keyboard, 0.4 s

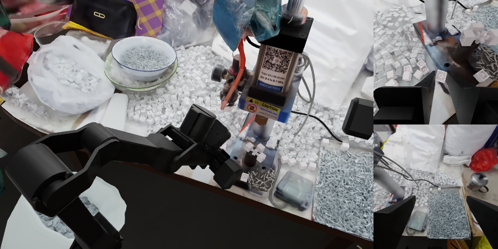R 371 424 354, 27 64 72, 93 0 -36, 86. L 92 652 448, 60 67 44, 60 -1 -80, 16. Camera 712, 0 77 64, 100 0 0

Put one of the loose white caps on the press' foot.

L> d12 f1 s8 q1 x5
